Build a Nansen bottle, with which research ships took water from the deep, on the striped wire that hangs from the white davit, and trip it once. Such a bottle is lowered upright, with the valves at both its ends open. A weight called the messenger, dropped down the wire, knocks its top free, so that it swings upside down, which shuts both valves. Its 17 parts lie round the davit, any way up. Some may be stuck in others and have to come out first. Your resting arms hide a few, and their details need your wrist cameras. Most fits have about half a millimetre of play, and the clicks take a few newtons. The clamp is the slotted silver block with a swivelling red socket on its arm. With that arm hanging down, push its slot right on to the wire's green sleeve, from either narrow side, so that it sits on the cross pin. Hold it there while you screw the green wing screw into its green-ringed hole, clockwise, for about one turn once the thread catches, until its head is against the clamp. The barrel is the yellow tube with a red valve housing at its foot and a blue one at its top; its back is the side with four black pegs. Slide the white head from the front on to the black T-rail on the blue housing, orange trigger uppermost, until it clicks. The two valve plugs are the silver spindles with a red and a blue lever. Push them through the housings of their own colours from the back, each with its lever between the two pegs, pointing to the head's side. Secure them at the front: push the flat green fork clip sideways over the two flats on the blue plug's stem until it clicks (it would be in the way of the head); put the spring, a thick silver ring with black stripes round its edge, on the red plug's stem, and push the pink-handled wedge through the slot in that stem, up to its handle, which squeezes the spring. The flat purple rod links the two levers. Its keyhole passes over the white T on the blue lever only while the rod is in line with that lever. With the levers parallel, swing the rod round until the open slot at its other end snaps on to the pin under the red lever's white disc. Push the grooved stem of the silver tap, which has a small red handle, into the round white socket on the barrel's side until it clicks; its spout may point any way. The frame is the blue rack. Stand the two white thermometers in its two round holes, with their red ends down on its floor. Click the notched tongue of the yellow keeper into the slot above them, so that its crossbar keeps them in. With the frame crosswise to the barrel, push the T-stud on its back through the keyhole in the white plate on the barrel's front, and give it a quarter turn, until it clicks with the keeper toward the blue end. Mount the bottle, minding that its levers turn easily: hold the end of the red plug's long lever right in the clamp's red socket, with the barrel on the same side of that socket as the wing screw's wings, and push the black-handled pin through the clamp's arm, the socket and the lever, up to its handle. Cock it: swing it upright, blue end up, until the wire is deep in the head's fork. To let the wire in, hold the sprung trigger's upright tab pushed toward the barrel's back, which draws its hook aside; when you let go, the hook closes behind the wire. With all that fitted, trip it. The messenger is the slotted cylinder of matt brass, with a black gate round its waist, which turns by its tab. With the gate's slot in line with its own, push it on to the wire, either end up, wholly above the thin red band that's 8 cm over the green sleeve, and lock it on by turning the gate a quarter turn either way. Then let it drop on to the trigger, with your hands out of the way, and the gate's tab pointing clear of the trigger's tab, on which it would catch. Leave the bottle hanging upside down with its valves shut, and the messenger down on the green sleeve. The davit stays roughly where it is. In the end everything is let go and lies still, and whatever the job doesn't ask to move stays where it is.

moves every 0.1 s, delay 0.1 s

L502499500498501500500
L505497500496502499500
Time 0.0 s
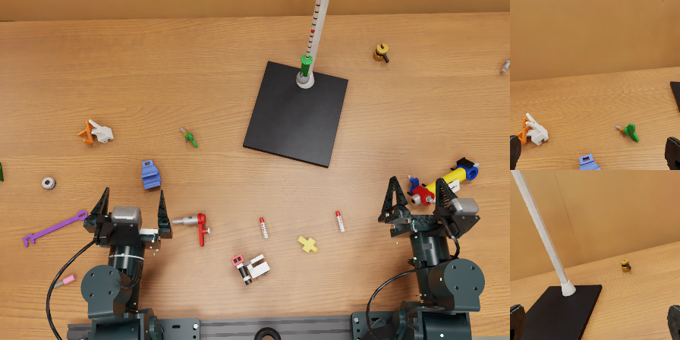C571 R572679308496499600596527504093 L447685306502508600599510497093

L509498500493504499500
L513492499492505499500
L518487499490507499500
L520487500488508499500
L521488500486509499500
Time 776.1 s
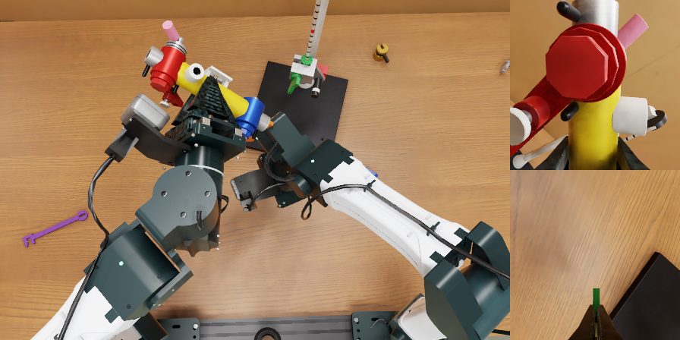C571 R508703317466592521469468590003 L485619322504505600556417502028

R498454506494515528498 L500506501
R499455504493514527498 L500506501
R501455503492513527498 L500506501
R502454502492513527498 L500506501
R503450501493512528498 L500506501
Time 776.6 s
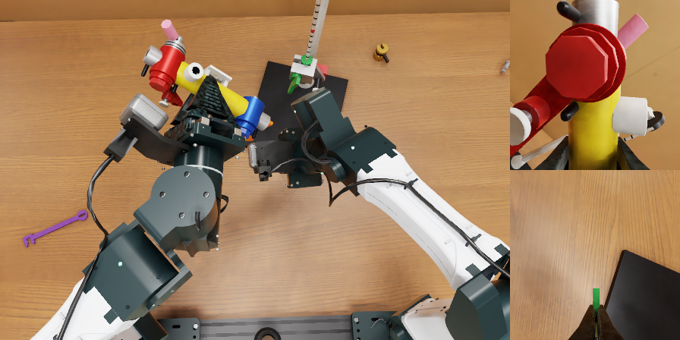C571 R511690322446581523497471596003 L485619322504505600556417502028

R504447500493511529498 L500506501
R507445498493510529498 L492494499500500501490
R508445496493509529498 L483483497501500500490
R509444493493508529498 L478480498
R510444490493506528498 L475476498504499497490
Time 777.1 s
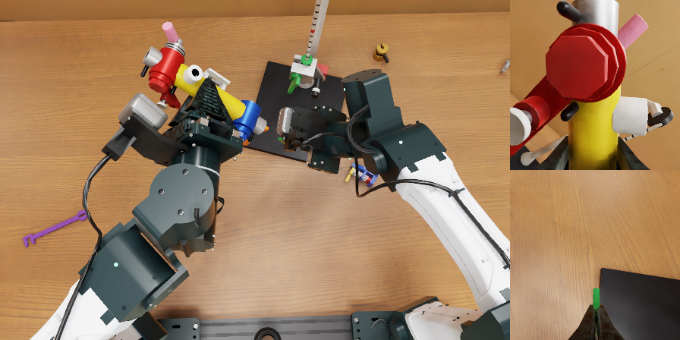C571 R516673326428562530521480596003 L483619322504508600559419504028

R507455488494504522498 L481481498504500497490
R507454487495502521498 L486498501502500499490
R508451487496502522498 L488511503500501500490
R509451488498502521498 L489518504
R502447485499500519498 L493528505
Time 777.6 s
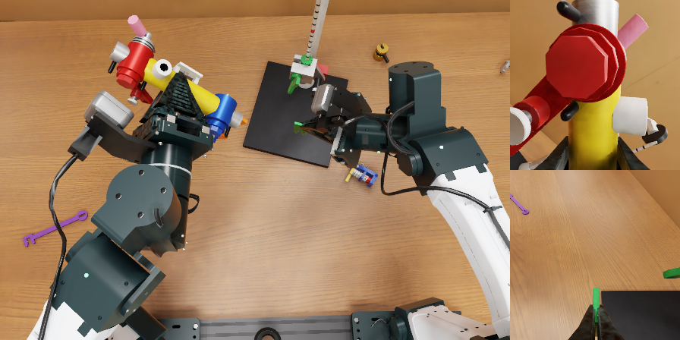C571 R522659326417545533533491594003 L475619321503506600558418503028

R497446483500499518498 L497533505
R495447485501499515498 L498533504
R489451484501499513498 L503536503
R482457484501499510498 L507538502
R477463483500499509498 L510542501499499500490
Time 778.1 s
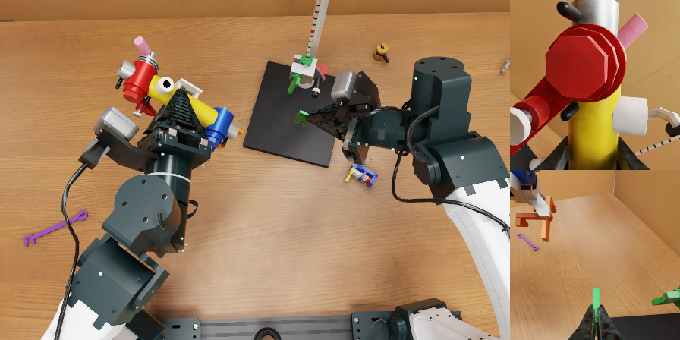C571 R520647324412533533534498594003 L475631323505505600557418501028

R475475483499499507498 L513545501497499501490
R478484485499500505498 L511541502497497501490
R482491487498501503498 L509537503497496501490
R485497488497502502498 L507533503497496501490
R491498490498502502498 L502524502498496500490
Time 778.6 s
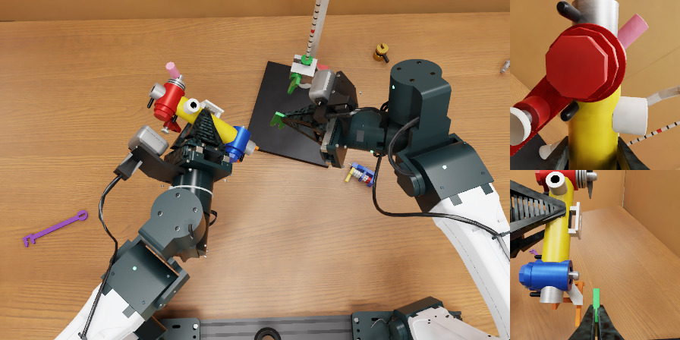C571 R510645321410530531533502595003 L482646323507508599559419502028

R493496491 L502519500499496499490
R494492491501501503498 L502516499500496498490
R493491490501500503498 L503517498500497499490
R494491489501500503498 L502517499499497499490
R495491489501500503498 L501516499499497500490
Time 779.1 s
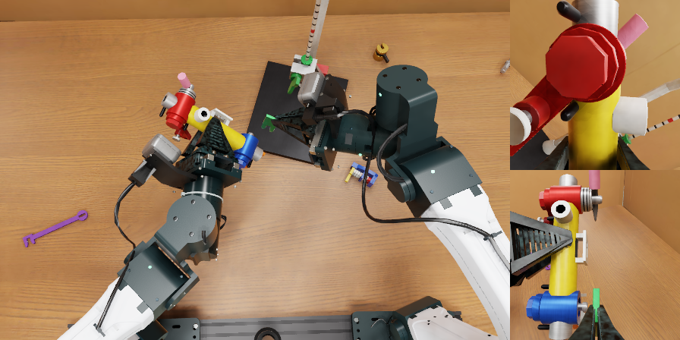C571 R508645321410530531534503594003 L484651322507507600559419501028

R496491490501500503498 L500513500499497499490
R498491490502500503498 L500512499499497499490
R498492490502499503498 L501513498500497499490
R499493490502499503498 L501513498500497499490
R499491490502499503498 L499512499499497500490
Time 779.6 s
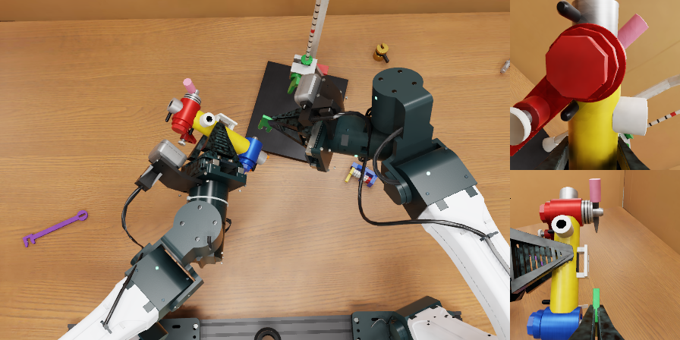C571 R507646321410529532534503594003 L486653322507505600558419500028

R499491489502499502498 L497509500498496500490
R499490489502499502498 L497507500499497499490
R499489489502499502498 L497506500499497499490
R499489489502499502498 L498506501
R499489489502499502498 L498506500
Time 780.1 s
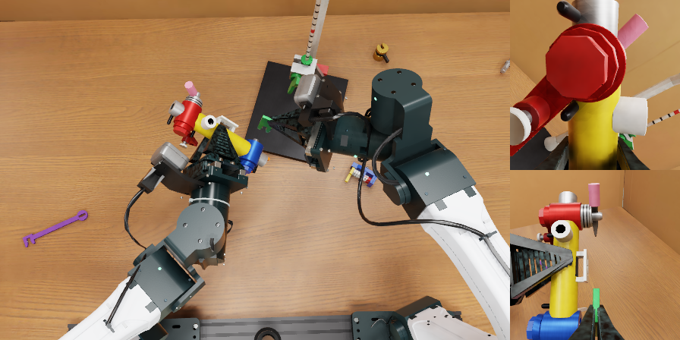C571 R507646321410529532534503594003 L486654321506506600559419501028

R499489489502499502498 L498506500
R499489489502499502498 L497506500
R500491491 L497506501
R500497495 L497506501
L497506501
R500503500 L497506501
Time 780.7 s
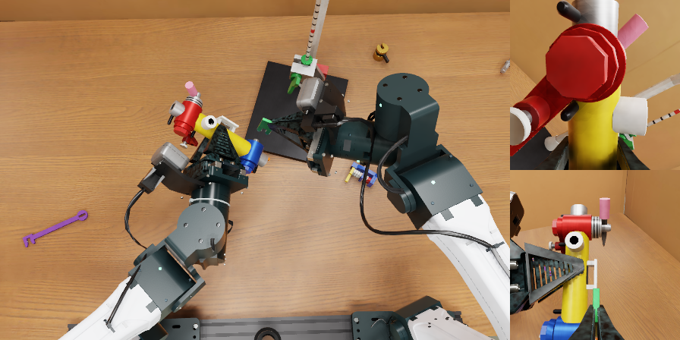C571 R507643318409527532533501594003 L486654321507506600559419501028

L497506500
L498505500
L498504500
L499503500
L499502500
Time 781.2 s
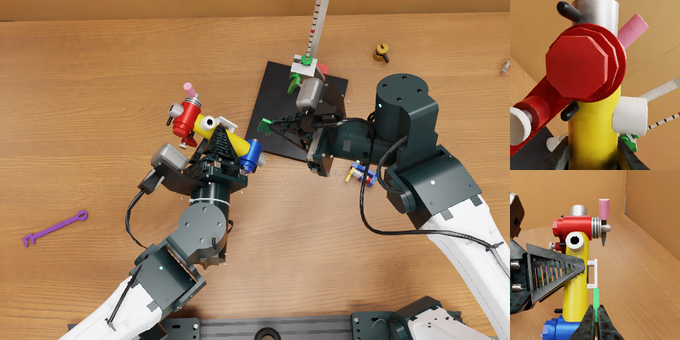C571 R507644318409527532533502594003 L486655322505507600558419503028

L499502500
L499502500
L499502500
L499502500
L500502500
L500502500
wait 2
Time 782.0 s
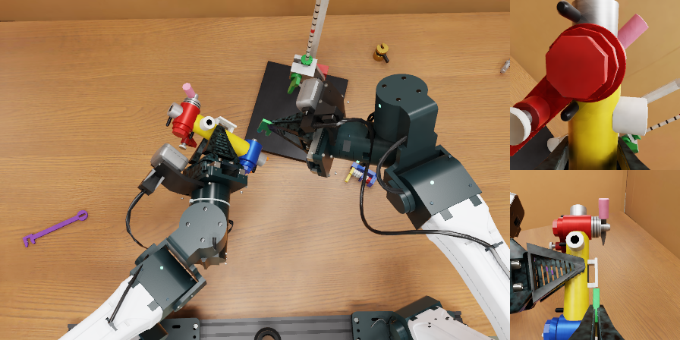C571 R507644318409527532533502594003 L485656322504507600558418503028

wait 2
R498505501
R496509502499500499498
R496510502
R495510502499500498498
R495512503500501497498
R495514503500501497498
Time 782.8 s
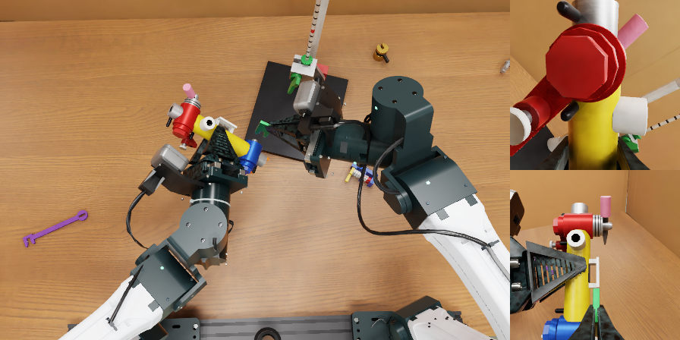C571 R505646318409527531533502595003 L486656322504507600558418503028

R496511504500502497498
R497512504
R498511503
R498511502
R498509502501501499498
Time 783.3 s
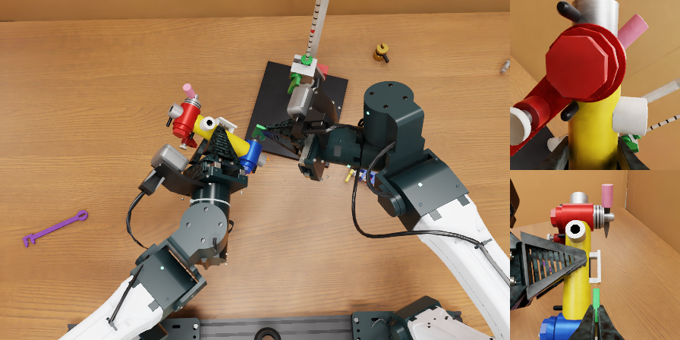C571 R504649318410529532533501594003 L486656322504507600558418503028

R499506502
R500504501
R500502501
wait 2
R500501502
R499501501
hold
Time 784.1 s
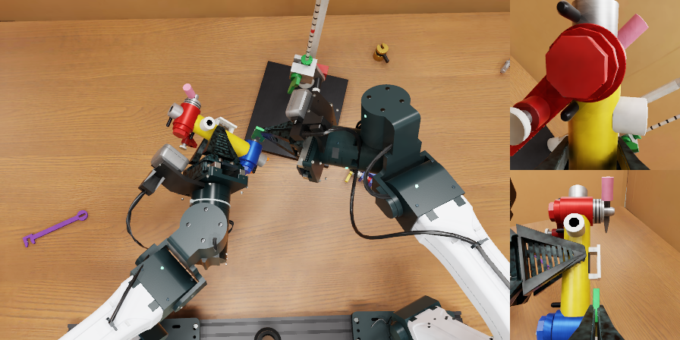C571 R504650318410528532534501594003 L486656322504507600558418503028

hold
hold
hold
R500501500
R500502500
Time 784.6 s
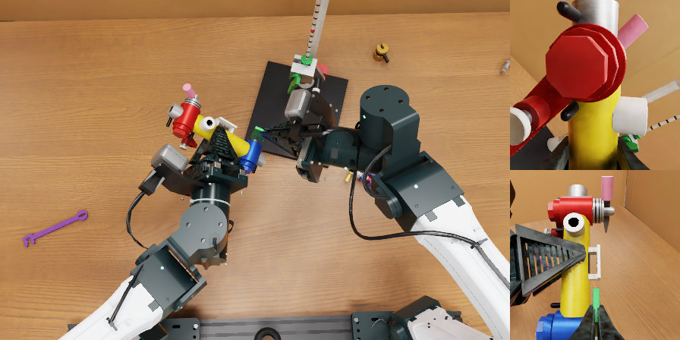C571 R504650318410529533534501594003 L486656322504507600558418503028

hold
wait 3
R500500499
R499501499500500499498
hold
hold
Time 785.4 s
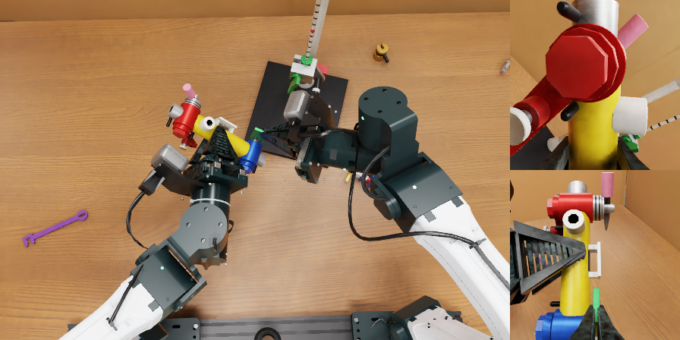C571 R504651318410529533534501594003 L486656322504507600558418503028

hold
hold
R500502500500501499498
R499503500
R499503500
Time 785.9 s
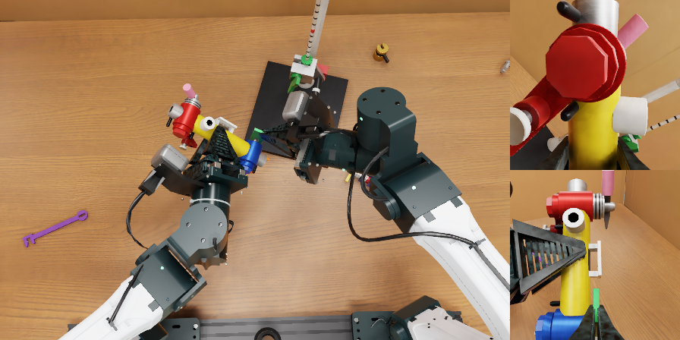C571 R504651318411530533535500594003 L486656322504507600558418503028

R500502500
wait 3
R500503500501500499498
R499505500501501498498
R499504500
R499502499
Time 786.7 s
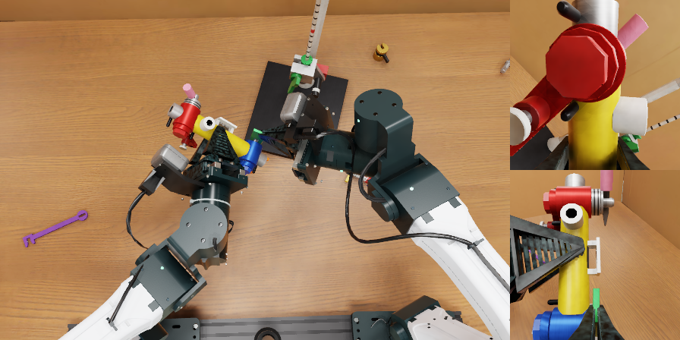C571 R503653318411531535536499593003 L486656322504507600558419503028

hold
hold
hold
hold
R499503499500500499498
R498506499500501498498
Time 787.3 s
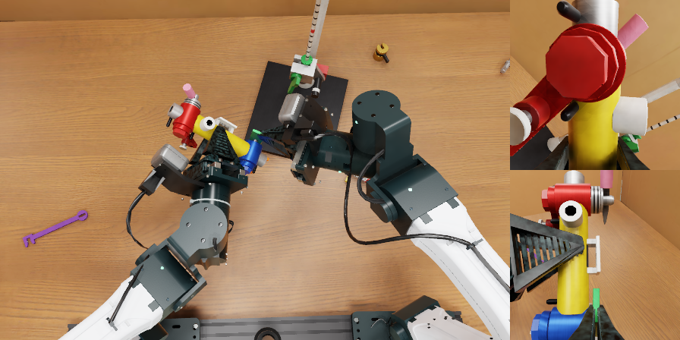C571 R503653318412532535537499593003 L486656322504507600558418503028

R498506499
R498507499500502497498
R498508499501502497498
R498508499500502497498
R499507499
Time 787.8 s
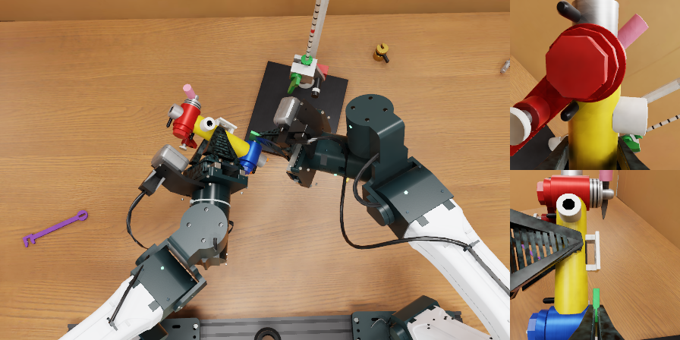C571 R502655318414534538539496592003 L485656322504507600558419504028

R499505499 L500497500
R499505499 L500497500
R499505499 L500497500
R499505499 L500497500
R499505499 L500497500
R499505499 L500497500
R500505499 L500497500
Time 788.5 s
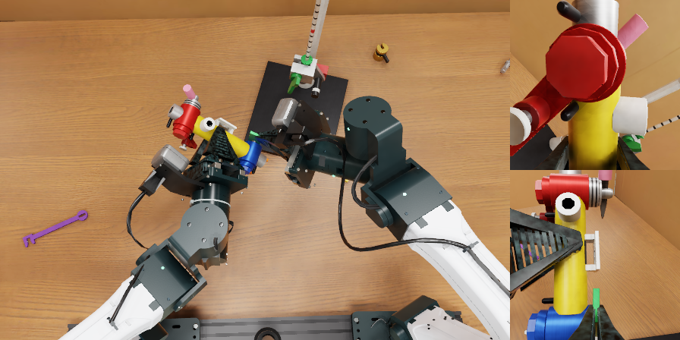C571 R502655318414534539540496592003 L485656322504507600558419504028

R500505499 L500497500
R500504499 L500497500
R500504499 L500497500
R500504499 L500497500
R500504499 L500497500
R500504499 L500497500
R500504499 L500497500
R499504499 L500497500
R499504499 L500497500
R499503499 L500497500
R500503499 L500497500
R499503499 L500497500
R499503499 L500497500
R500503499 L500497500
R499503499 L500497500
R499503499 L500497500
R500503499 L500497500
R501504500499498502498 L500497500
R503504502498498504498 L500497500
R504504501498497505498 L500497500
R504504500497496506498 L500497500
R503503500496497504498 L500497500
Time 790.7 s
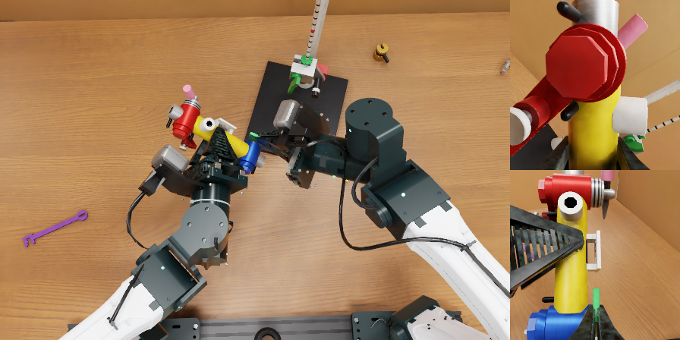C571 R502656318412531537537496593003 L485657322503508600559419504028

R502503501496498503498 L501497500
R502502501496499502498 L500497500
R502502501496499502498 L500498500
R502502501496500502498 L500498500
R501502501496500502498 L500498500
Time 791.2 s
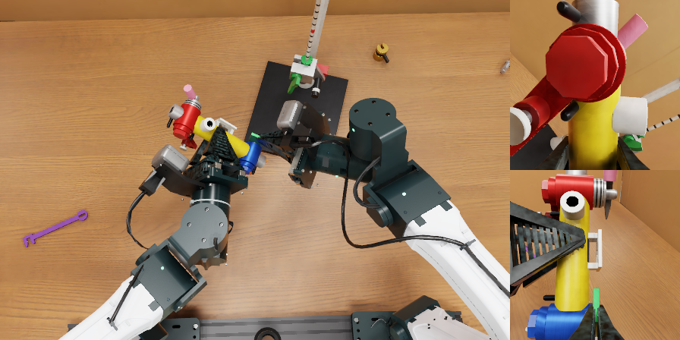C571 R503656318411530535536497593003 L485656321504508600559419504028

R501502501497500502498 L500498500
R502502502497500501498 L500498500
R502502502497500501498 L500498500
R502502502497500501498 L500498500
R502502502497500501498 L500498500
R502502502497500501498
R502502502497500501498
R501502501497500501498 L500498500
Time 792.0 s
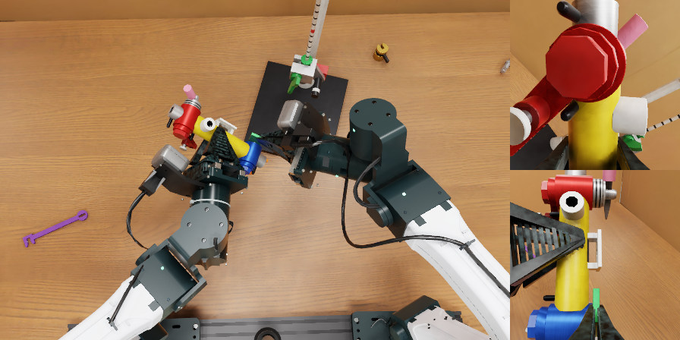C571 R503656318411529535536498593003 L485656321504508600558419504028

R501502501
R500502501
R500502501
R500502501
hold
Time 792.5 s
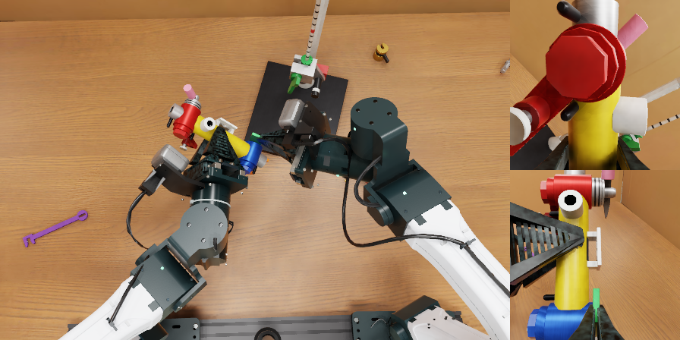C571 R503656318411529535536500593003 L486656321504507600558419503028

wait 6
R500503501500499501498
R500505502
R500507501499498502498
R501504501500498502498 L500502500
R501504501 L500502500
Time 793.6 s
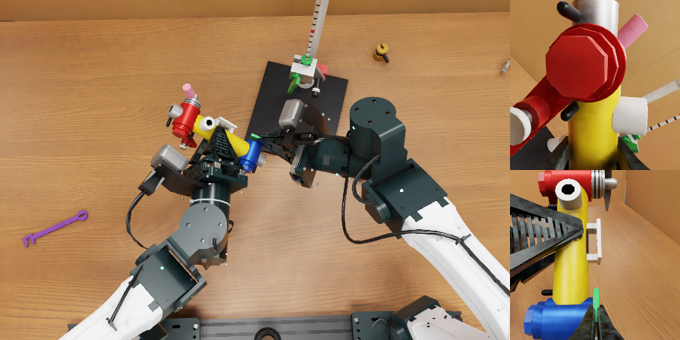C571 R503658318409528532534501594003 L485655321504507600558419503028

R501503501 L500502500
R501503501 L500502500
R501503501 L501502500
R501503501 L501502500
R501503501 L500502500
R501503501 L500502500
R501503501 L501502500
R502493500501501501498 L501502500
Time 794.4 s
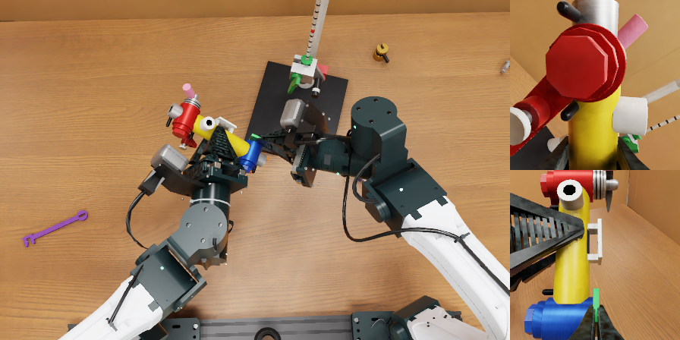C571 R503658318409527531533502594003 L485655321504507600558419503028

R502482500503500502498 L500502500
R502484500502500501524 L500502500
R502486500502500501524 L500502500
R502487499504500501515 L500502500
R502487497505499501500 L502502500
R505492495504499501500 L502502500
R509497494502500500500 L502502500
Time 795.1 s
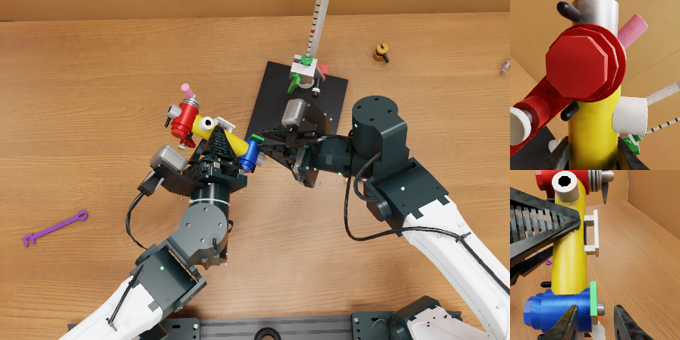C571 R504659318409529531533504594025 L485655321503507600558419504028

R512493493 L502502500
R513484494505499501500 L502503500
R516480494506499502500 L502503500
R519476494508498502500 L502504500
R524466499511499503500 L501507500499501503490
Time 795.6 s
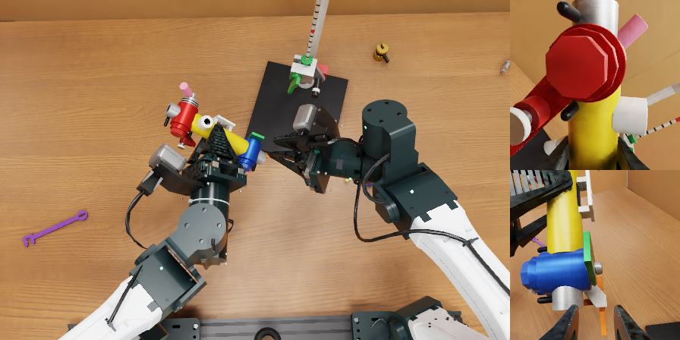C571 R510664317411534531536510593025 L485653321503504600555417502028

R526456503514499504500 L502511500497501504490
R527462513512502503500 L502513500497501505490
R527468520510504502500 L502513500497501505490
R519471518509503501500 L502514500497501505490
R518476524507506500520 L502514500497501505490
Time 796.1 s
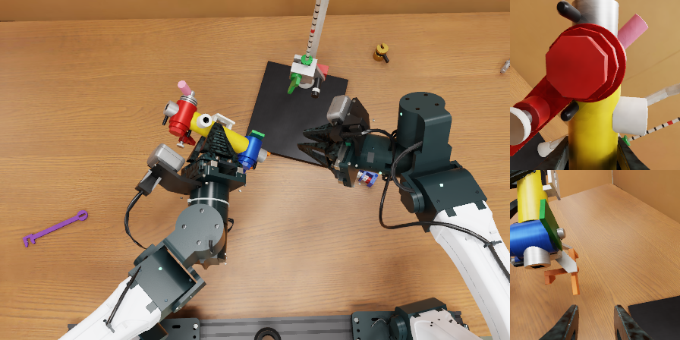C571 R522663322414535536542512590025 L485652321503504600554416501028

R520476530507509499520 L502514500497501505490
R523476534506511498509 L502514500497501505490
R523478538506513497500 L502516502496501507490
R523478542507515497500 L502518503495502509490
R524478543506516497500 L502519503495503510490
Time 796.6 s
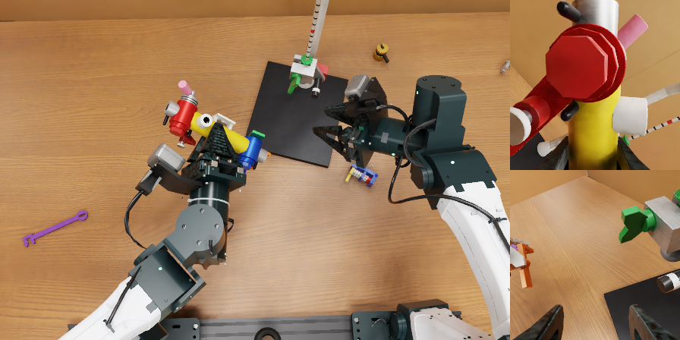C571 R530666333420540545554515583044 L485653321504504600555416501028

R526478544506517497500 L504520504495504512490
R528478545505517497500 L504521504495504513490
R529479544505517497500 L505523504495504514490
R531480543505518497500 L507526505495506516490
R532481542504518497500 L508528505494507517490
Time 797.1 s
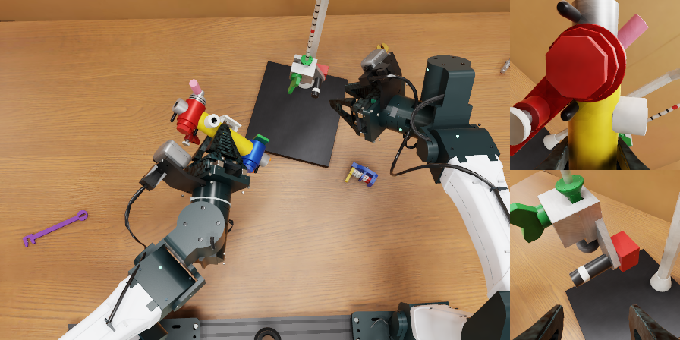C571 R540670347433547557570517569044 L488654322510506599562421499028

R533480542504518497500 L508529505494508518490
R535481541504518496500 L509531504494509519490
R536482540504518496500 L510532503494510519490
R537483539504518496500 L511534503494511520490
R539484538504518497500 L510535502494511520490
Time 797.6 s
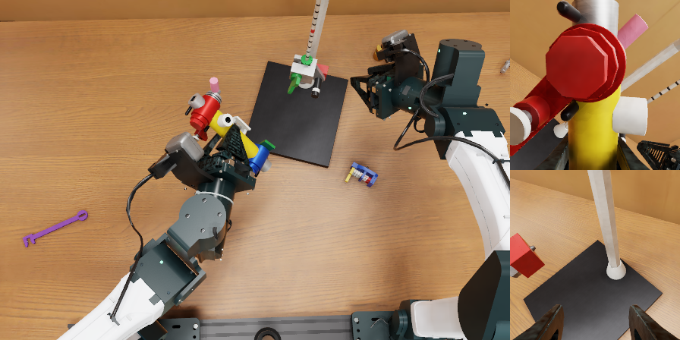C571 R552675359448554566584518552044 L492658323520511597572431493028

R540484537504518497500 L510537501494511520490
R541483537504518496500 L509537500494512520490
R529477529506514497500 L505534500495508517490
R531478527506514497500 L505535499495509516490
R535480528506515496500 L505537499495509517490
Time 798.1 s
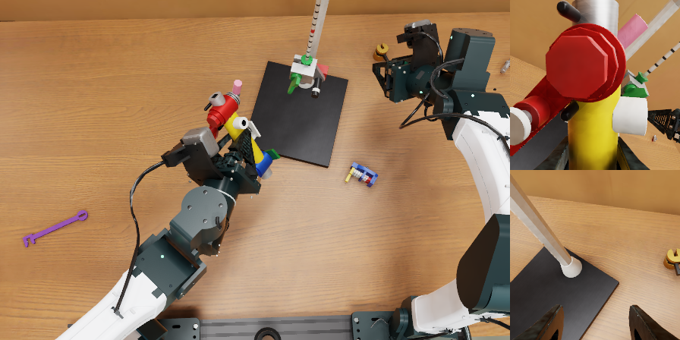C571 R564681367462560571592518534044 L496662324531516594580442484028

R542483533505517496500 L506540499494511518490
R533480527506513496500 L504537498495508516490
R533479526506513496500 L504538497495509516490
R536479527507514496500 L504538496495510516490
R544482530506517496500 L504541496495511517490
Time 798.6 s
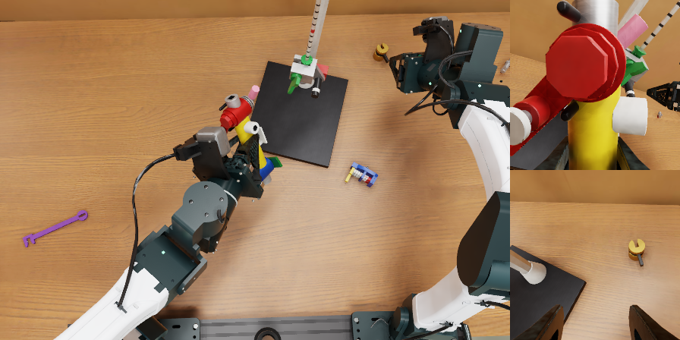C571 R576686374475564573597517519044 L499666324539521589584452474028

R535480525506514496500 L502538496495509515490
R536480524506514496500 L502539495495510515490
R539479525507515496500 L503539494495511516490
R546483526506517495500 L503541493495512517490
R537481522506514495500 L502538494495509514490
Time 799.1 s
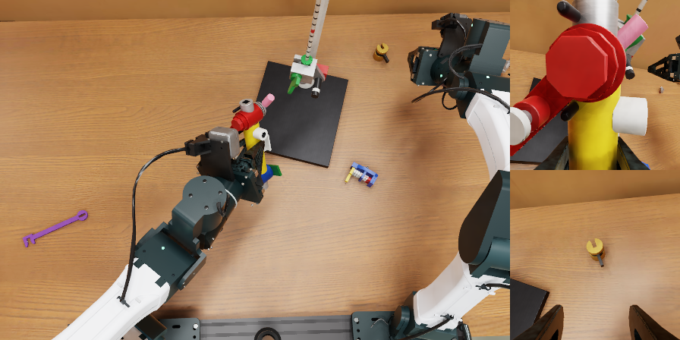C571 R589692379489568573599515501044 L502671323548527584585462464028

R537480521506514495500 L502537493496510514490
R540480522507515495500 L502538492496512514490
R548484522506517495500 L502541491496513515490
R540482519506514495500 L500538491495510513490
R540482518506514495500 L501538490495511513490
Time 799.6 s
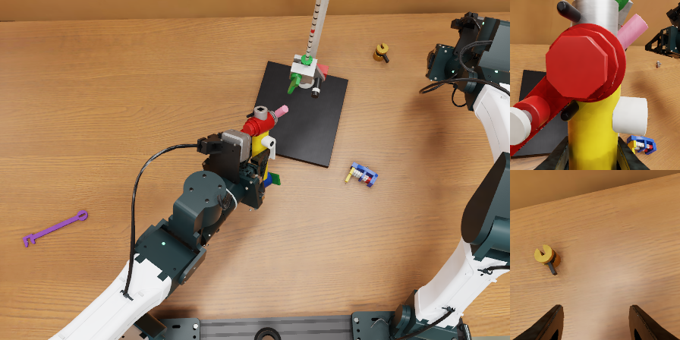C571 R602699382503571570598512484044 L505676321555532577583471453028

R542481519507514494500 L500537490496512512490
R549484518506517494500 L501538489496513513490
R540482516506514494500 L500536489496511511490
R541482515506514494500 L499534489496510510490
R543482515507515494500 L498533490496509509490
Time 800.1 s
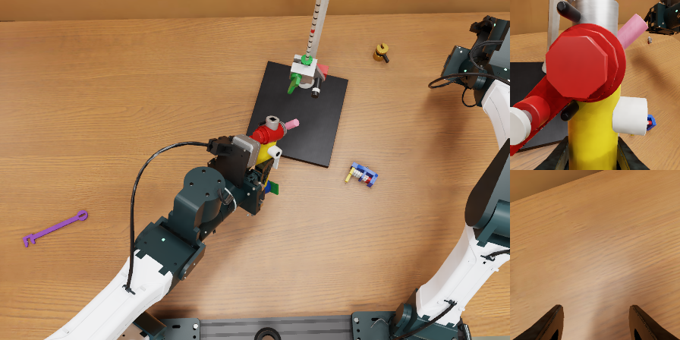C571 R614704383515573566595508469044 L507680319562537569578477442028

R550486514506517493500 L498534490496509510490
R541483513506514494500 L497533490496507509490
R541483512506514493500 L497531491496506508490
R543482512507515493500 L496529491495505507490
R550486511506517492500 L495529492495505507490
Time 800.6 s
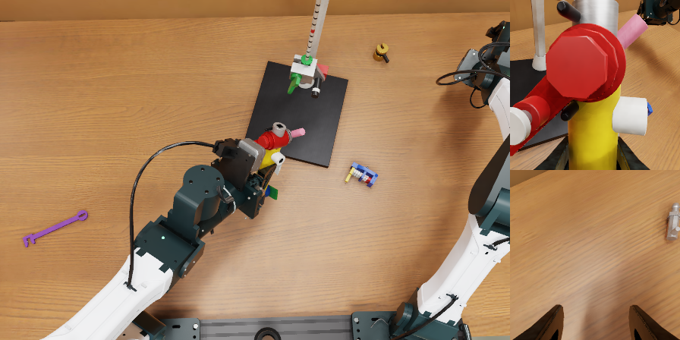C571 R626710383528575561589504454044 L508682318566538565574481436028

R541483511506513493500 L495528493495504506490
R539483511506512493500 L495527494495503506490
R536481513507511493500 L495526494495502505490
R536482513507511493500 L494525494495501505490
R533482512507510494500 L494525494495501505490
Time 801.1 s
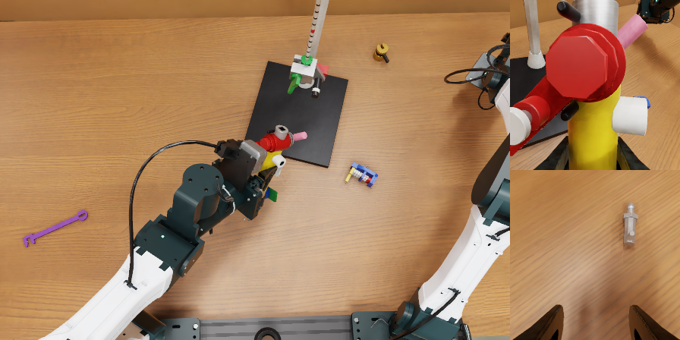C571 R637717383537575554582501443044 L508682317567539563573482434028

R530480513507508494500 L494525495495500505490
R527477514507507494500 L494525495495500505490
R524476514507506494500 L494525495495500505490
R522477513507506494500 L494525495495500505490
R521477512507505494500 L494525495495500505490
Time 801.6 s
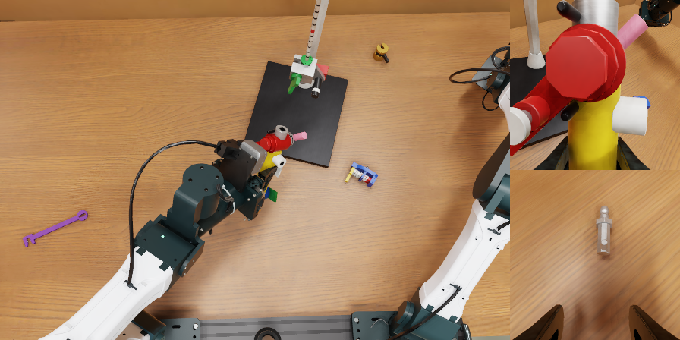C571 R643720383541575552578499438044 L508683317567540563573482434028

R520476512507505494500 L494521496496500504490
R519475514507504494500 L495513498498500503490
R519474517508504494500 L498505499
R518474516508503494500 L499503499
R517473514507503494500 L499503499
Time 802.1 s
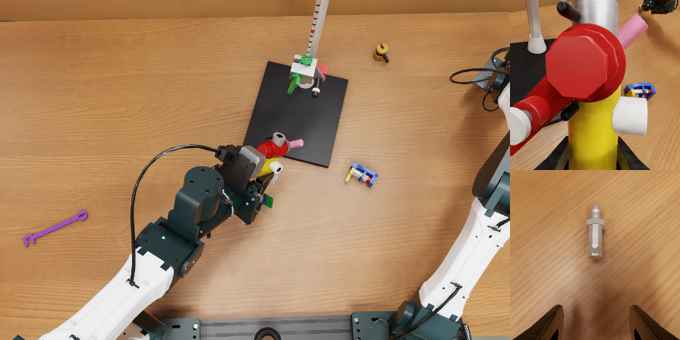C571 R645723384542575550577499437044 L507688316566544561573482434028

R516472513507503494500 L499503499
R515470514508503494500 L499503499
R514470513508503495500 L499502499
R514470513507503495500
R514470513508503495500
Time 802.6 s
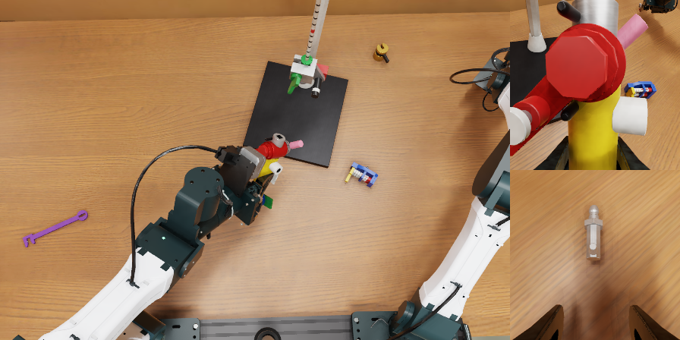C571 R645723384543575550577499436044 L507688316565544561573483434028

R514470513507502494500
R514472512507502495500
R514472512507502495500
R514472512507502495500
R513471513507502495500
R513471513507502495500
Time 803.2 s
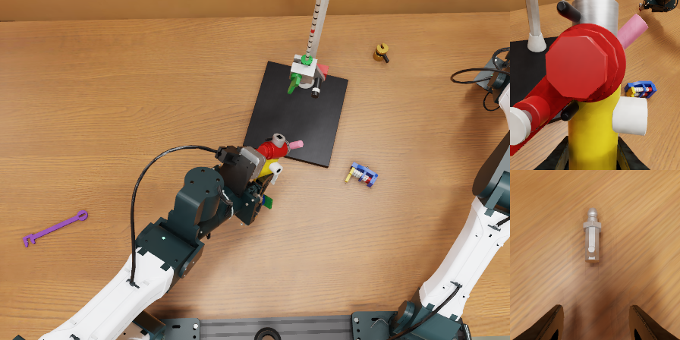C571 R646722385543574551577499436044 L507689316565545561573483434028

R511475510506502495500
R510480508505502496500
R509480508505502496500
R509480508505502496500
R509480508505502496500
R509480508505502496500
R509480508505502496500
R508482506504502497500
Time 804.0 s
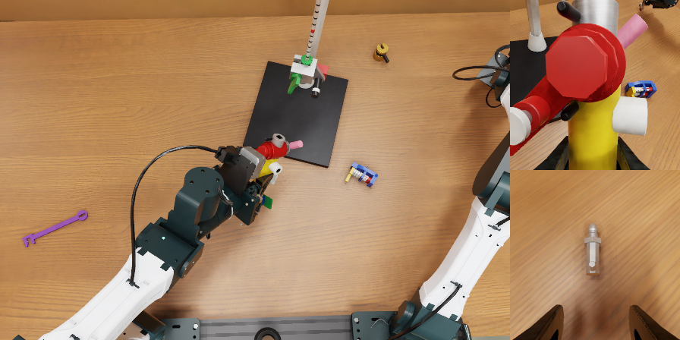C571 R647719386545572553576499435044 L506689316565545561573483434028

R505487504503501498500
R503492502
R502494501
R502494501
R501494501
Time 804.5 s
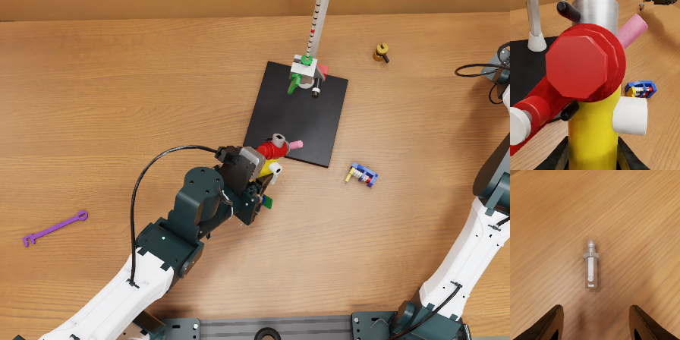C571 R648717387547571553576499435044 L506689316565545561573483434028

R501495501
R501495501
R501500503500499500491
R501505506499498500491
R504512510
R505520510497497501500
R503519506497497501500
R504516505498498500500
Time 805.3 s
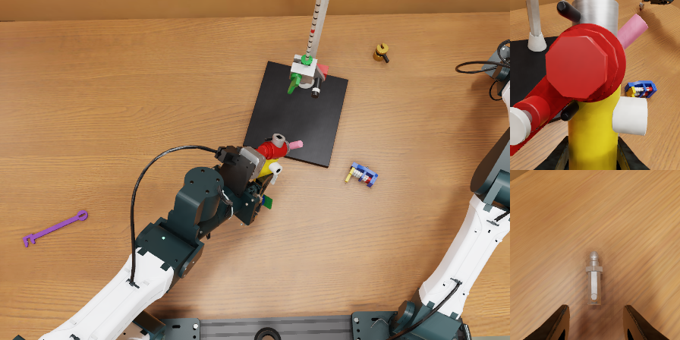C571 R650721390547571553576499435037 L506689316565545561573483434028

R504510507
R503507508
R503508506
R503509504
R503510504
